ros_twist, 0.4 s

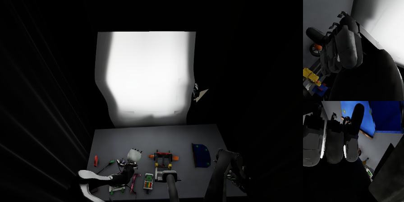R 320 -480 119, 12 -23 -97, -88 -48 1, 59, tips 28 118 76, 32 34 83, 25 75 10, 40 75 -2, 55 74 -17. L 410 178 74, 7 -42 -91, 93 -31 21, 22, tips 35 -98 69, 35 -49 70, 16 -73 11, 31 -72 -4, 44 -72 -18. Camera -56 55 1193, 70 -2 -71, -4 -100 -2

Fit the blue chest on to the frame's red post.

right_twist: {linear: {x: -0.004, y: 0.001, z: 0.000}, angular: {x: 0.00, y: 0.01, z: -0.01}}
right_gripper: {position: 0.065}
right_thumb: {thumb_x: 0.000, thumb_y: 0.000, thumb_z: 0.000}
right_index: {index_x: 0.000, index_y: 0.000, index_z: 0.000}
right_middle: {middle_x: 0.000, middle_y: 0.000, middle_z: 0.000}
right_ring: {ring_x: 0.000, ring_y: 0.000, ring_z: 0.000}
right_little: {little_x: 0.000, little_y: 0.000, little_z: 0.000}
left_twist: {linear: {x: -0.004, y: 0.080, z: -0.018}, angular: {x: 0.32, y: 0.28, z: 0.41}}
left_gripper: {position: 0.029}
left_thumb: {thumb_x: 0.000, thumb_y: 0.000, thumb_z: 0.000}
left_index: {index_x: 0.000, index_y: 0.000, index_z: 0.000}
left_middle: {middle_x: 0.000, middle_y: 0.000, middle_z: 0.000}
left_ring: {ring_x: 0.000, ring_y: 0.000, ring_z: 0.000}
left_little: {little_x: 0.000, little_y: 0.000, little_z: 0.000}
